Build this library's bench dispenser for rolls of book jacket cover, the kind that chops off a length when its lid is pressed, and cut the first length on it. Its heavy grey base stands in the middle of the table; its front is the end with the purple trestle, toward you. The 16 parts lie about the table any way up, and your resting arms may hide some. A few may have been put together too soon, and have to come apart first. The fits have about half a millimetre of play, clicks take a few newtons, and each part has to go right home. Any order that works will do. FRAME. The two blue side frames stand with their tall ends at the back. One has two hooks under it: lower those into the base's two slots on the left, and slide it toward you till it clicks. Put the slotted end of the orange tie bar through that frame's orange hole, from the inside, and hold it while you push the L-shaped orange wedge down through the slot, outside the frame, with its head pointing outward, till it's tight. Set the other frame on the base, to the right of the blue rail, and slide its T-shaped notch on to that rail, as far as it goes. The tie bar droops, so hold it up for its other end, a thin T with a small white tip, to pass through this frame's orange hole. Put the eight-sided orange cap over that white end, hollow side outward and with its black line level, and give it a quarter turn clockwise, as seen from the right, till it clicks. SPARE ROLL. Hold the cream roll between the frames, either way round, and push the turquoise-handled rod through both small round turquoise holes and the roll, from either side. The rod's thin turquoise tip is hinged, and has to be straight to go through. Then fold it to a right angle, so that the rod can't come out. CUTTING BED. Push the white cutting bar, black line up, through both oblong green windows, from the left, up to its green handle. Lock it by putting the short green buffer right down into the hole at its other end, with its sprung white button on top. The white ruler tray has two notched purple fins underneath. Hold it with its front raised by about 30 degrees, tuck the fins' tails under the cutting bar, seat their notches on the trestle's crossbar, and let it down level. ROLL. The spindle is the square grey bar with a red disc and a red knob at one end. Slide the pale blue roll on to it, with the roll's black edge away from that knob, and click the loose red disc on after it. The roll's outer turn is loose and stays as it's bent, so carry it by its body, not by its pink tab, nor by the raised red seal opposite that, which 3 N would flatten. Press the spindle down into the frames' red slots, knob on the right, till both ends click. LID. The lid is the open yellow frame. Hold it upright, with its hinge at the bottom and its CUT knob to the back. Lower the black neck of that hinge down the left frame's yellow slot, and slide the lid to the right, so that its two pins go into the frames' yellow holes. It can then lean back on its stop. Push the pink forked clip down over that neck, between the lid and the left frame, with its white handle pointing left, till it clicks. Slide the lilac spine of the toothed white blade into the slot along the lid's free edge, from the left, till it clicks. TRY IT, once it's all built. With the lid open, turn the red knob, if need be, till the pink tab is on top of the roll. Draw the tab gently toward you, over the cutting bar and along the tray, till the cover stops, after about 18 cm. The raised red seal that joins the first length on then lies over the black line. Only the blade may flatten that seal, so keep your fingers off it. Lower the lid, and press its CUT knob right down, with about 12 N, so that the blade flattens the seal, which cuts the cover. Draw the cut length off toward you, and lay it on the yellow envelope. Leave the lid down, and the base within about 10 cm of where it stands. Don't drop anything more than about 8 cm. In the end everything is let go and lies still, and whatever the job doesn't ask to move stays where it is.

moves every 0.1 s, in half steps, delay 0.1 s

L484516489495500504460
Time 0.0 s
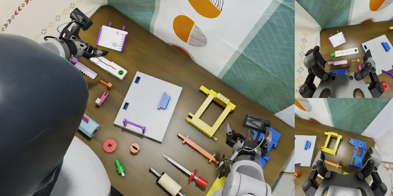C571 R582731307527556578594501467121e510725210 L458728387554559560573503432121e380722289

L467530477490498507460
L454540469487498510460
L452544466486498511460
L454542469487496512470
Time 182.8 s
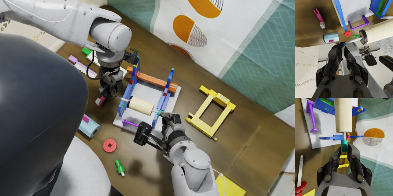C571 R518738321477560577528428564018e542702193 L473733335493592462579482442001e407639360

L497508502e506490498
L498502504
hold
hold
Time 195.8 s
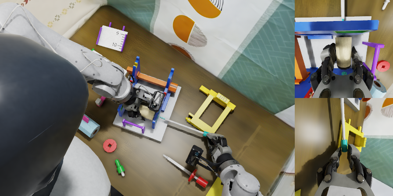C571 R561770310479557580527425561018e546698194 L502771330547586482464500407046e413666358

R486500505
R486500505
R491498502
R494500499
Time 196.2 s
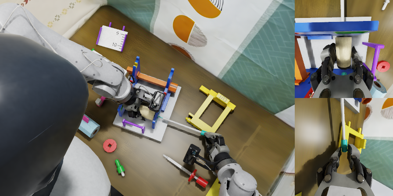C571 R559770311479557580527425560018e545699194 L502771330547586482464500407046e413666358

hold
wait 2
R496500501
R490498503
R486498505
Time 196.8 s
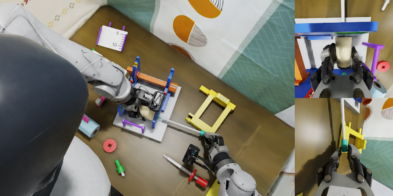C571 R558770311479557580527425561018e545699194 L502771330547586482464500407046e413666358

R485498504
R485500504
R485500504
R490500503
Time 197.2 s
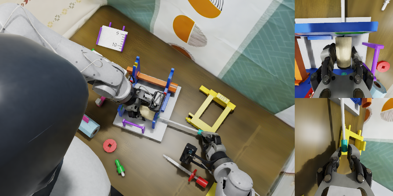C571 R556770312479557580527425560018e545699194 L502771330547586482464500407046e413666358

R496500501
hold
hold
R492500503
R486500505
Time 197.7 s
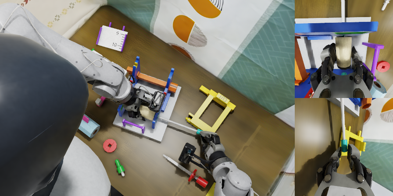C571 R555770312479557580527425560018e545699194 L502771330547586482464500407046e413666358

R482498506
R482500506
R488500504
R490500503498500501490
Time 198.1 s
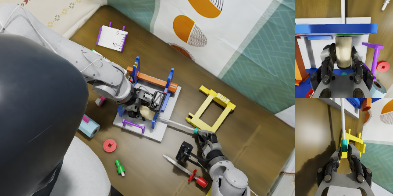C571 R553770313479557580527425560018e544700194 L502771330547586482464500407046e413666358

R486500505
R488500504
R494500502
hold
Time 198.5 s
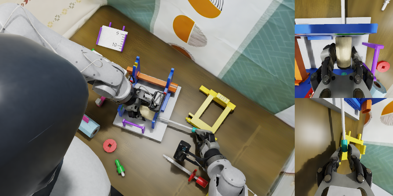C571 R551770314479557579528426561018e544700194 L502771330547586482464500407046e413666358

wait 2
R494500502
R488500504
R484500505
R484500505
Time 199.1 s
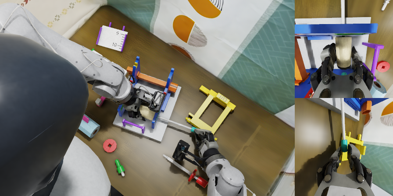C571 R549770315479557579528426561018e543701194 L502771330547586482464500407046e413666358

R484500505
R484500505
R488500504
R494500502
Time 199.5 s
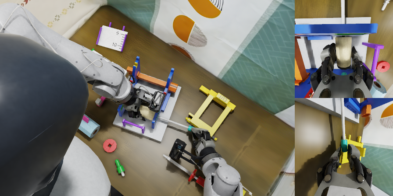C571 R547770316479557579528426561018e543701194 L502771330547586482464500407046e413666358

hold
hold
R490500503
R480500507
R476500508
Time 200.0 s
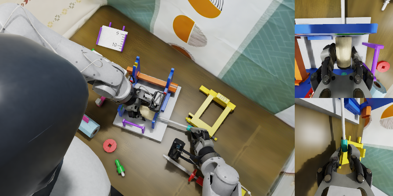C571 R545770316479557579528426561018e542702194 L502771330547586482464500407046e413666358

R476500508
R484500505
R485500504
R485500504
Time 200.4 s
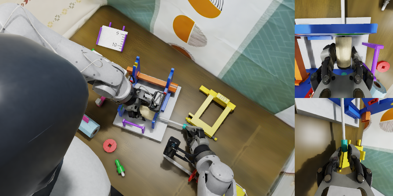C571 R542770318479557579528426561018e542703195 L502771330547586482464500407046e413666358

R484500505
R486500505
R486500505
R486500505
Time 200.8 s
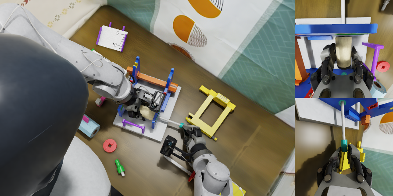C571 R539770319479557579528426561018e541704195 L502771330547586482464500407046e413666358

R488500504
R494500502
hold
hold
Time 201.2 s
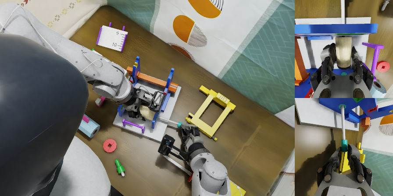C571 R538770319479557579528426561018e540704195 L502771330547586482464500407046e413666358

hold
L500500500500500500514
L500500500500500500513
L500500500500500500510
hold
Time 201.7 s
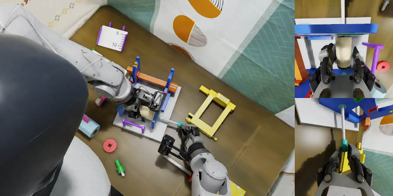C571 R538770319479557579528426561018e540704195 L502771330547586482464500407057e413666358

hold
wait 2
L496494501
L492486503
L484464509
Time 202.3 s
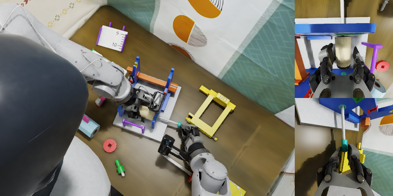C571 R538770319479557579528426561018e540704195 L501770330547586482464500407057e412665359

L477446513502498499500
R492500503 L486432518501490494500
R486500505 L496426518498486491500
R484498505 L498432517498488491500
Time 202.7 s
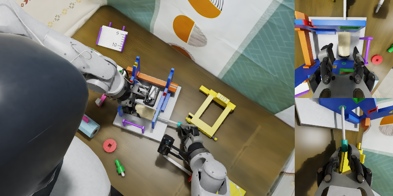C571 R537770320479557579528426561018e540705195 L498758333551585485470501405057e404659361

R484498505 L497436525502482489500
R482498506 L494434532502476486500
R483498508 L493440528499480488500
R483498508497500500490 L485450536500478487500
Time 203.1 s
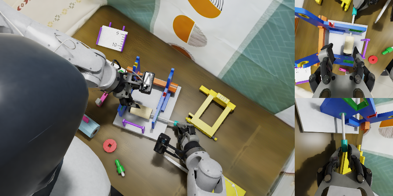C571 R534770321479557579528426561018e539706196 L497746339559581493484503401057e394654362

R482498506 L476456548501474484500
R485498506 L474466542499480488500
R486500505 L469472546500480490500
R486500505 L464474552500476487500
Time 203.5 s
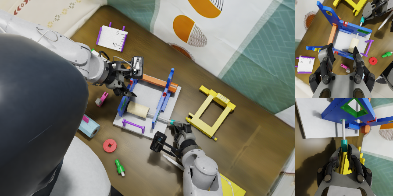C571 R531770322479558578528427562018e538707196 L492739348566575504500504400057e382653361

R489498506 L460480553500476487500
R494498502 L456490551500480487500
L453496551499480488500
L448500554498478491500
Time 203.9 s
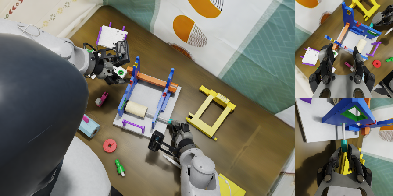C571 R529769322479558578528427562018e538707197 L483736360572568515517504402057e371653358

L467500533501486494500
L467506533501488494500
L459508541498486491500
L445514554500482493500
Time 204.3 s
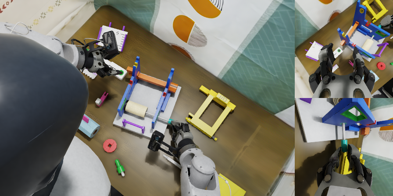C571 R529769322479558578528427562018e538707197 L476736368574564523527503404057e363654355

L462512536499488496500
L463516533499490496500
L459516539500488493500
L453522541499488496500
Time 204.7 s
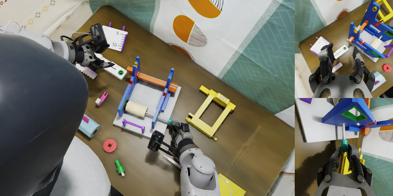C571 R529769322479558578528427562018e538707197 L468738377574560530536501407057e357654351

L463518531500492497500
L476512521499494498500
L482510516499496498500
L482508516500496497500
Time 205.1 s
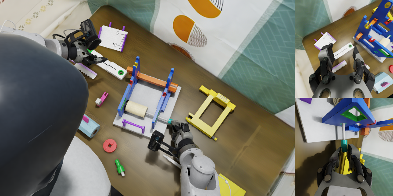C571 R529769322479558578527427562018e538707197 L463740381574559533540500408057e354655349

L481510514499494498500
L486510511
L487506510
L487506510502498499500
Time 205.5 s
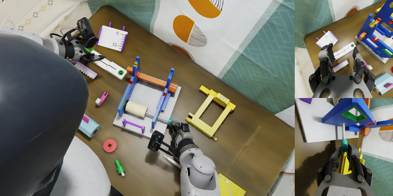C571 R529769322479558578527426562018e538707197 L460742384574558534542500409057e353655349

L487506510502496499500
L487508510
L490506507
L495504504
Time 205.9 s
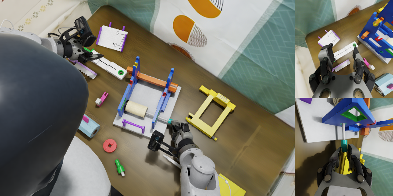C571 R529769322479558578527426562018e538708197 L458743386574557536544500410057e352656348

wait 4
R497502502
R494502505
R489502506
R489502506501500502490
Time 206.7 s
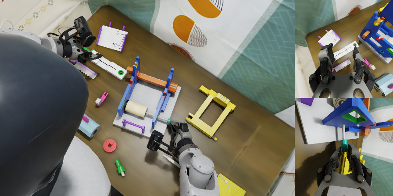C571 R528769323479558579528427562018e538708197 L458743386574557536544500410057e352656348

R495502504
hold
hold
hold
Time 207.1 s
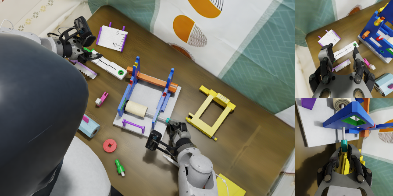C571 R527770323478558579528426562018e537709197 L458743386574557536544500410057e352656348

R495502504
R491502504
R492500503
R491500504
R488500507
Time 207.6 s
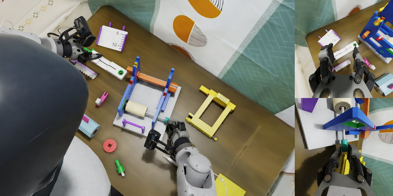C571 R525770324478558579528426561018e536709198 L458743386574557536544500410057e352656348

R491500504
hold
hold
hold
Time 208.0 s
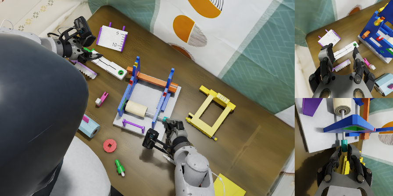C571 R524770324478558579528426562018e536710198 L458743386574557536544500410057e352656348

hold
R497500502
R492500503
R491500504
R489500506
R492500503
hold
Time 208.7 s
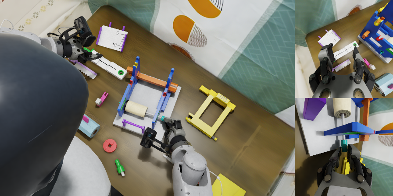C571 R522770325478558579528426562018e535710199 L458743386574557536544500410057e352656348

hold
hold
R494500502
R490500503
R486502505
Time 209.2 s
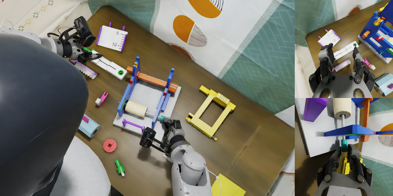C571 R522770325479558579528426562018e535711199 L458743386574557536544500410057e352656348

R484502505
R488500504
R491500502
hold
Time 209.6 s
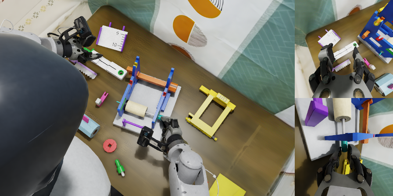C571 R520770326479558579528426561018e534712199 L458743386574557536544500410057e352656348

hold
hold
R497500500
R496500501
R496500501
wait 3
L507508480491502502460
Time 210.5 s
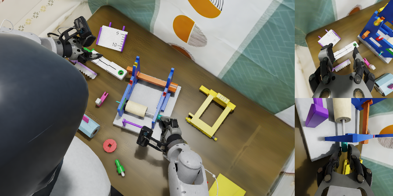C571 R519770326479558579528426562018e534712199 L458743386574557536544500410057e353656349

L513518458486504505460
L523522440479506506462
L525526433475504507481
L522520446481502504494
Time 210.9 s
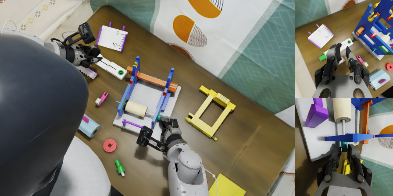C571 R519770326479558579528426561018e534712199 L461748376571565525542489410003e355656350

L523518445478500501500
L523524437471496502500
L519516453480498500500
L519514456480494500500
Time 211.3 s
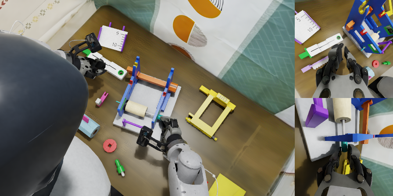C571 R519770326479558579528426561018e534712199 L464752365570569516544475414001e359659352

L520520447471488502500
L523522437468488501500
L521522442470486503500
L522520446471484505500
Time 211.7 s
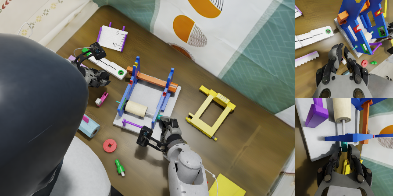C571 R519770326479558579528426561018e534712199 L468757355568573508553458427001e362662354

L521516449472486503500
L516508468483492500500
L512508476488492501500
L512510476487490502500
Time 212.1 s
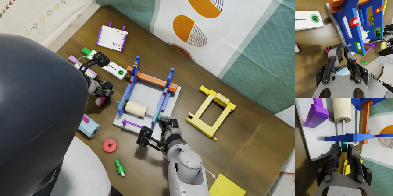C571 R519770326479558579528426561018e534712199 L471760348566575503561449439001e366665355

L512510473486492501500
L514510482491494502500
L513510490
L514508492497498500500
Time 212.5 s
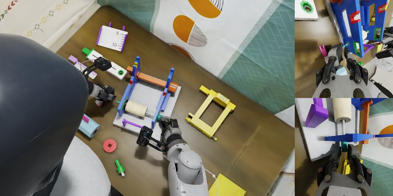C571 R519770326479558579528426562018e534712199 L473762344565576500564446445001e369667355

L511508494
L511508494
L512508496
L509508498
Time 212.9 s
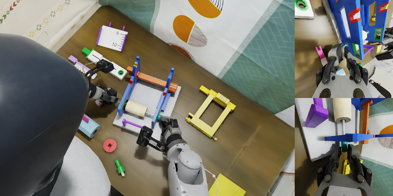C571 R519770326479558579528426562018e534712199 L475764343565576500564445446001e371669356

L504502499
hold
hold
hold
hold
